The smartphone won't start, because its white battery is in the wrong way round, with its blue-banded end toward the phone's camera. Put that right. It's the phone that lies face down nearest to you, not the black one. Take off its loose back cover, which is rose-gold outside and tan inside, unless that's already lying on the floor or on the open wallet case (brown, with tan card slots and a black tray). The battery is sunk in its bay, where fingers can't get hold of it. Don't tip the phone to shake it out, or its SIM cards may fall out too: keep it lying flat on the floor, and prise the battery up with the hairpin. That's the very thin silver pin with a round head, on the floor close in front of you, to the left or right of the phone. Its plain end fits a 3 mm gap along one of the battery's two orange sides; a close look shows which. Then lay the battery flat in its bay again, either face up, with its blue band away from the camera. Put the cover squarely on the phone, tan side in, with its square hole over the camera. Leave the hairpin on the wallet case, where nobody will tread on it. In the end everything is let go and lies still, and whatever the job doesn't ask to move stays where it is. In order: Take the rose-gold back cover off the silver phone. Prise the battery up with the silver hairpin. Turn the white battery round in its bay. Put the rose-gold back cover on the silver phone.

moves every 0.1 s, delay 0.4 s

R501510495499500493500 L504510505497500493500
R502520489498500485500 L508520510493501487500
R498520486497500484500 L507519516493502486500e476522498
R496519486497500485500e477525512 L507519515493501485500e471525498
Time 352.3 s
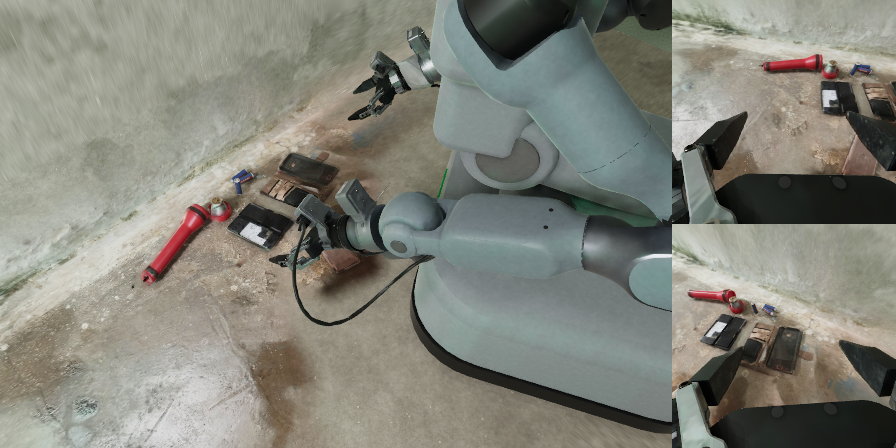C550 R508700509420559512516501599101e652623490 L474700408427559535545501590102e603623342

R497520486498500484500e471520555 L507520515493502485500
R498521486498499484500 L507520517493502486500
R498512492500497490500 L503512510495502492500
R499512494501497491500e461500561 L506514507494503491500e422499464
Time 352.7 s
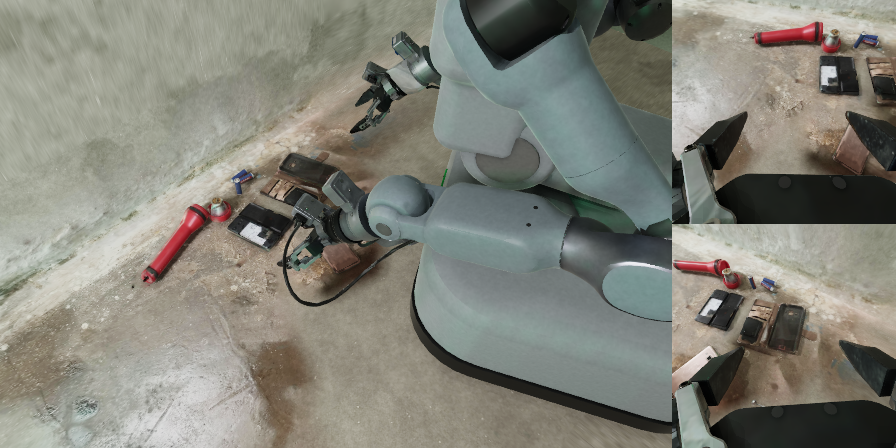C550 R510708505434575511517501599101e647628493 L478708411440575529545502589102e596628341

R501515490499499489500 L507516508495502490500
R498514494500498490500 L502513508495503492500
R498508496500499495500 L503508506497502495500e459499494
R499507498501499496500 L500506503497501497500
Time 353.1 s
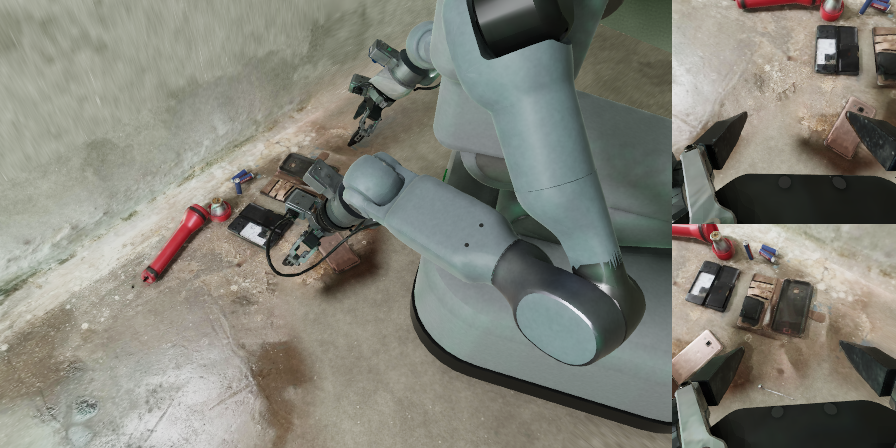C550 R510715500450586508517501599101e634633518 L481715415455586523546500589102e572633329

R502508496499500494500e477500517 L503508504497501496500
R499507498500499495500e476500518 L503508505497501495500e472502502
R498506500501499496500 L501507503497501496500e471499500
R500507496500500495500 L500506503498501497500
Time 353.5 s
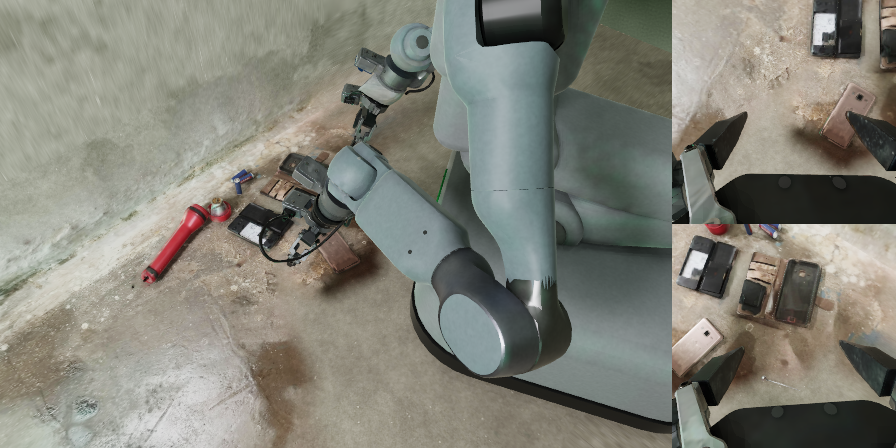C550 R510720498460591506516500599101e621634532 L483720417464591519547500588102e550634324

R500507496499500495500e480501510 L502506503498501496500
R499506497499499496500e481499512 L502506503498500496500e479501503
R499503502 L499503501e484499501
L499502499
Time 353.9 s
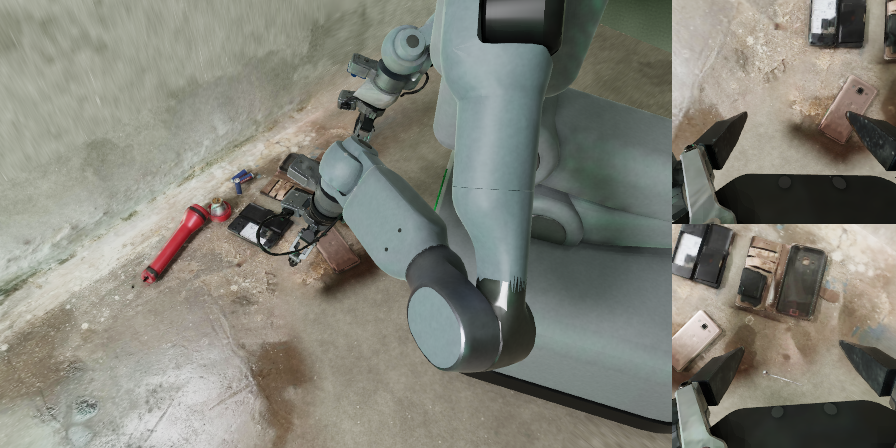C550 R510722497466594506516500599101e614635536 L484722419470594516548500588102e542635325

hold
hold
hold
hold
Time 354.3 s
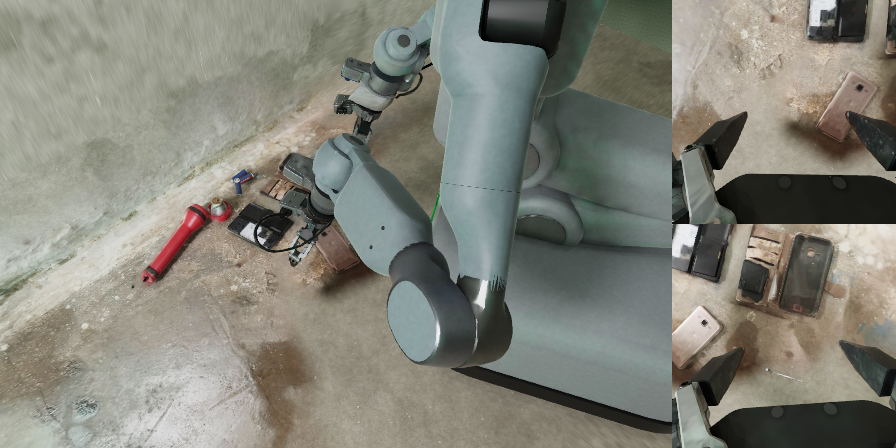C550 R510724495471595504516501599101e608635539 L485724420474595514548500588102e536635326

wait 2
L507504512503507499481
L514507524507514498481
L519515526504516495486e466492501
L518520523500516493500e450494509
L508514515499510496500
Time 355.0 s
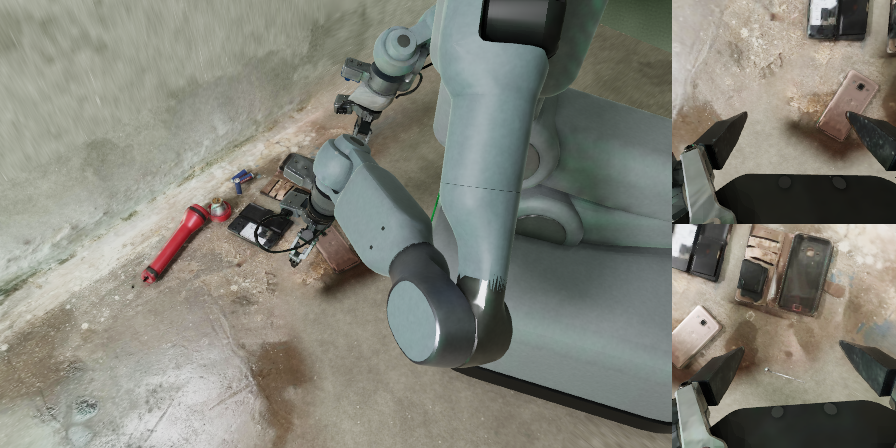C550 R510724495471596504516500599101e608635539 L485725421474595516550499587100e534635326

L507516512494509497500
L514521518491512495500e443501535
L507514516494509497500e451497529
L501514510493508499500
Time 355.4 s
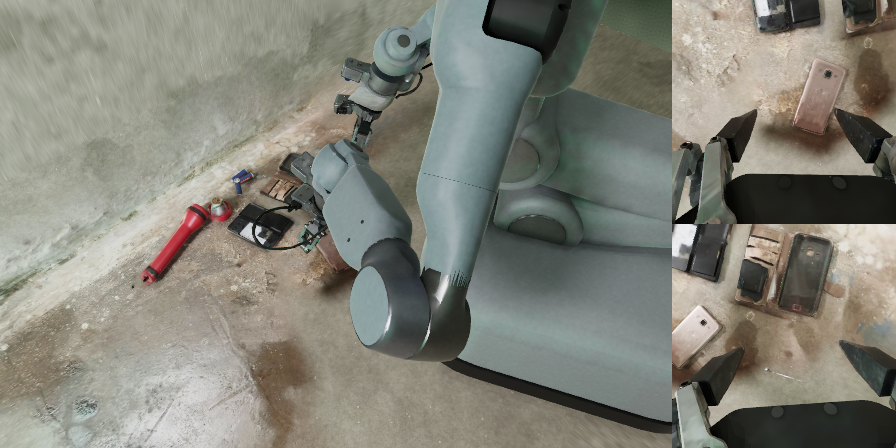C550 R510724495471596504516500599101e608635539 L492730431485596525566491575083e522632328

L508518511491509498500
L509517516492509498500e464500540
L502511506495505499500e472494525
L499509503496504500500
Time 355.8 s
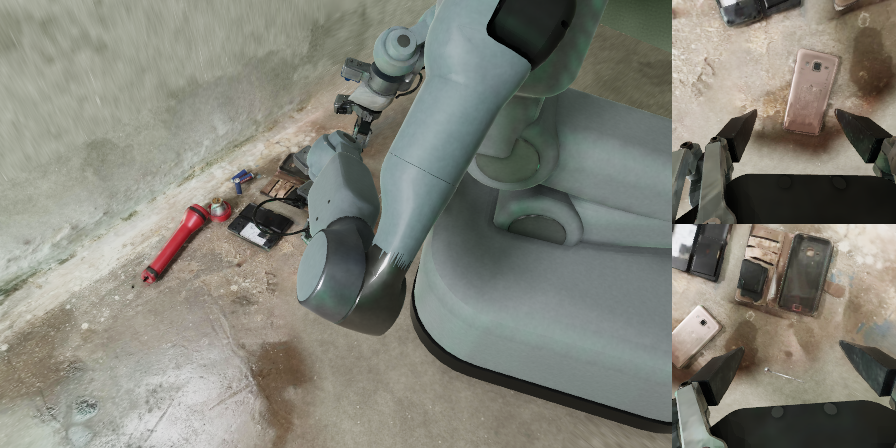C550 R510724495471596504516500599101e608635539 L496736436493598517574494567083e505632338

L502511503496505499500
L505510505496505498500e484497522
L502509502496503499500e482494520
L500507503497503500500
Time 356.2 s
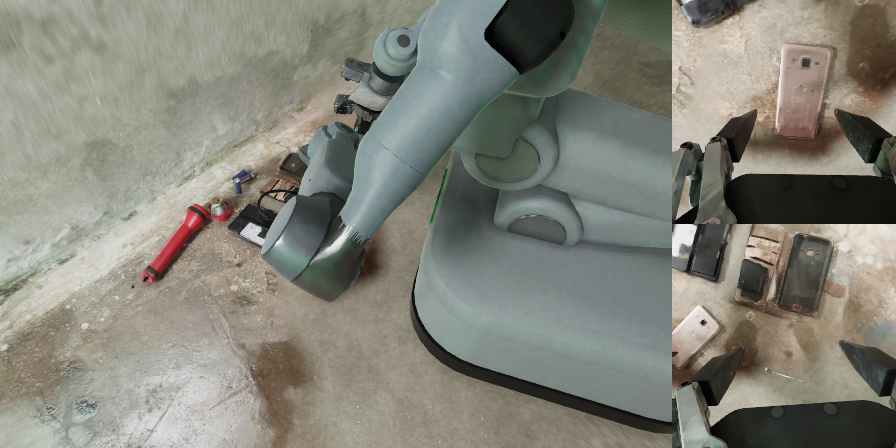C550 R510724495471596504516500599101e608635539 L498742441497600509580497560083e495632351

L501507503497503499500
L502507502497503499500e486494518
L502507503498503499500e482490521
L499504501
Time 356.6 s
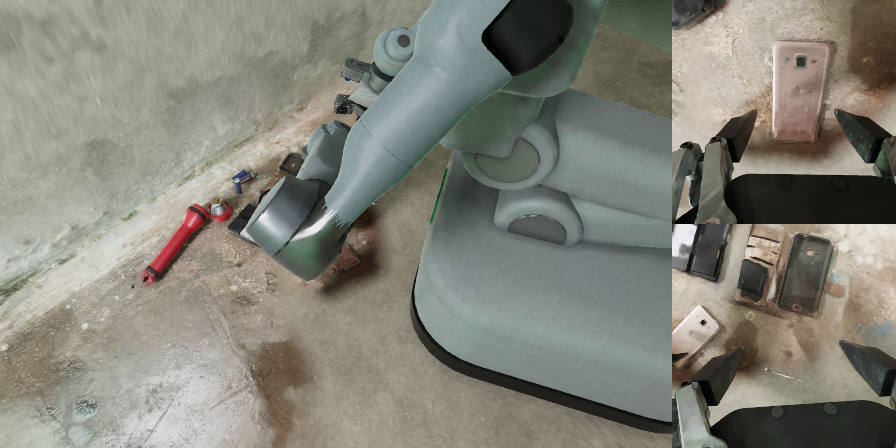C550 R510724495471596504516500599101e608635539 L500745442499600504583499556083e490632357

hold
Le496498505
L502500501e496498505
hold
